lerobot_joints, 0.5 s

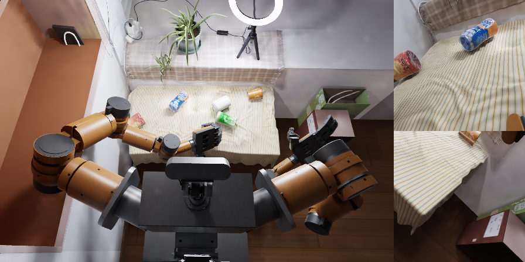R joints 85 -97 54 69 -105 -125 -45, 342 -544 204, 77 0 -63, -3 100 -3, 150, tips -94 -46 167, -184 -207 116, -161 -231 111, -37 -90 43, -19 -109 34. L joints -146 -98 2 68 23 -41 146, 375 -18 48, 56 44 -70, 74 -65 19, 118, tips -94 57 161, -154 182 141, -129 204 139, -37 90 42, -19 109 34. Camera -221 3 1391, 42 0 -91, 1 -100 1
{"right_j1.pos": 85.2, "right_j2.pos": -97.5, "right_j3.pos": 54.5, "right_j4.pos": 69.0, "right_j5.pos": -105.1, "right_j6.pos": -125.0, "right_j7.pos": -44.6, "right_grip.pos": 100, "right_thumb_x.pos": -94.0, "right_thumb_y.pos": -45.8, "right_thumb_z.pos": 167.2, "right_index_x.pos": -183.9, "right_index_y.pos": -206.8, "right_index_z.pos": 115.7, "right_middle_x.pos": -160.6, "right_middle_y.pos": -231.1, "right_middle_z.pos": 111.4, "right_ring_x.pos": -36.8, "right_ring_y.pos": -90.1, "right_ring_z.pos": 43.5, "right_little_x.pos": -19.2, "right_little_y.pos": -109.3, "right_little_z.pos": 34.5, "left_j1.pos": -146.4, "left_j2.pos": -98.3, "left_j3.pos": 1.9, "left_j4.pos": 67.6, "left_j5.pos": 23.4, "left_j6.pos": -41.0, "left_j7.pos": 146.2, "left_grip.pos": 78, "left_thumb_x.pos": -94.0, "left_thumb_y.pos": 57.2, "left_thumb_z.pos": 161.2, "left_index_x.pos": -154.0, "left_index_y.pos": 182.2, "left_index_z.pos": 140.9, "left_middle_x.pos": -129.4, "left_middle_y.pos": 203.8, "left_middle_z.pos": 138.9, "left_ring_x.pos": -37.0, "left_ring_y.pos": 90.5, "left_ring_z.pos": 41.8, "left_little_x.pos": -18.7, "left_little_y.pos": 109.1, "left_little_z.pos": 33.7}

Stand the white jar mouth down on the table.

{"right_j1.pos": 85.7, "right_j2.pos": -89.6, "right_j3.pos": 47.2, "right_j4.pos": 75.4, "right_j5.pos": -102.9, "right_j6.pos": -104.2, "right_j7.pos": -51.5, "right_grip.pos": 92, "right_thumb_x.pos": -94.2, "right_thumb_y.pos": -49.2, "right_thumb_z.pos": 165.7, "right_index_x.pos": -173.3, "right_index_y.pos": -198.4, "right_index_z.pos": 127.0, "right_middle_x.pos": -150.3, "right_middle_y.pos": -222.5, "right_middle_z.pos": 122.8, "right_ring_x.pos": -36.8, "right_ring_y.pos": -90.0, "right_ring_z.pos": 43.6, "right_little_x.pos": -19.2, "right_little_y.pos": -109.3, "right_little_z.pos": 34.4, "left_j1.pos": -158.1, "left_j2.pos": -95.0, "left_j3.pos": 0.0, "left_j4.pos": 84.5, "left_j5.pos": 5.9, "left_j6.pos": -58.9, "left_j7.pos": 153.5, "left_grip.pos": 78, "left_thumb_x.pos": -95.0, "left_thumb_y.pos": 57.0, "left_thumb_z.pos": 161.5, "left_index_x.pos": -154.1, "left_index_y.pos": 182.3, "left_index_z.pos": 140.9, "left_middle_x.pos": -129.8, "left_middle_y.pos": 204.2, "left_middle_z.pos": 138.6, "left_ring_x.pos": -37.1, "left_ring_y.pos": 90.7, "left_ring_z.pos": 42.1, "left_little_x.pos": -18.7, "left_little_y.pos": 109.0, "left_little_z.pos": 33.6}
